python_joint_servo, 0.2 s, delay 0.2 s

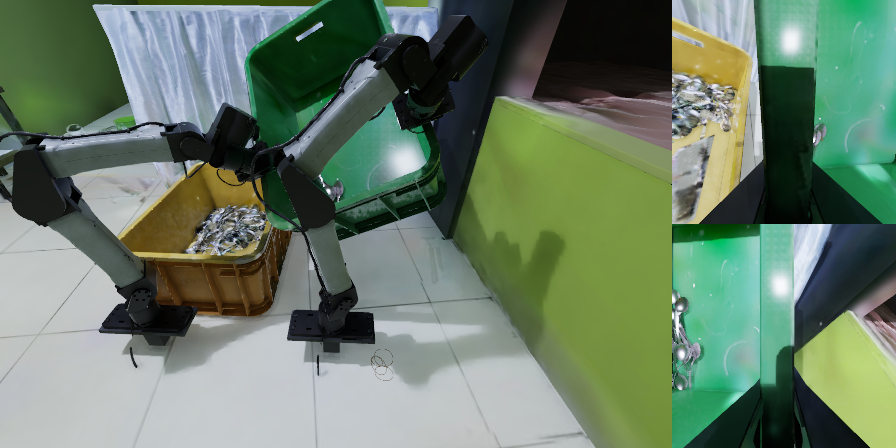R joints -68 77 119 -83 -50 -61, 208 -408 559, 89 -17 -43, 2 -91 41, 16. L joints -60 77 75 -34 -29 -55, 266 -60 399, 78 -37 -50, -8 -86 51, 16. Camera -450 -256 732, 81 3 -58, 4 -100 0
right.servo_j([-1.193, 1.346, 2.072, -1.447, -0.867, -1.057])
right.gripper.move(0.016)
left.servo_j([-1.040, 1.335, 1.309, -0.585, -0.513, -0.952])
left.gripper.move(0.016)

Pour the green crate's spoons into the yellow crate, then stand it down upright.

right.servo_j([-1.099, 1.298, 2.205, -1.091, -1.077, -0.794])
right.gripper.move(0.000)
left.servo_j([-1.021, 1.238, 1.263, -0.290, -0.815, -0.840])
left.gripper.move(0.000)
